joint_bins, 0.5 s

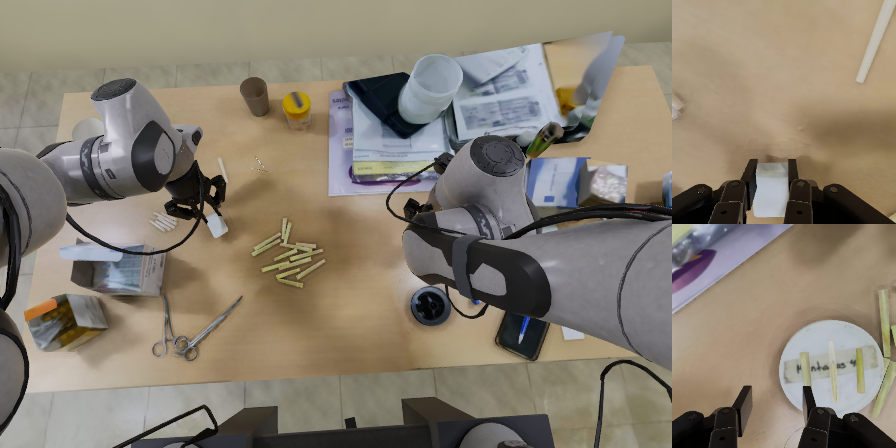R joints 4 8 6 -145 2 154 42, 455 -220 63, 0 2 -100, -56 -83 -2, 46. L joints 5 29 -7 -115 -6 129 -27, 533 258 34, -25 -13 -96, 48 -88 -1, 28. Camera 235 -11 839, 31 -2 -95, -6 -100 0

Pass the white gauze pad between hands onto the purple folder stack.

140 139 133 160 151 103 193 173 115 125 128 131 115 130 88 0
